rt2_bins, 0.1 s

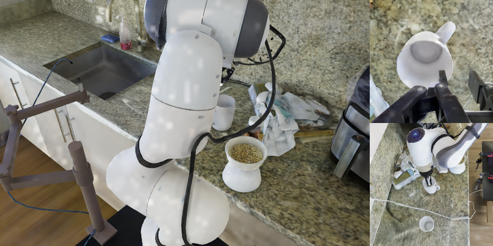R 558 290 183, 1 2 -100, -35 94 2, 31. Camera -265 -279 816, 59 51 -63, 65 -76 0

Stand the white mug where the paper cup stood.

0 128 128 128 128 128 128 168
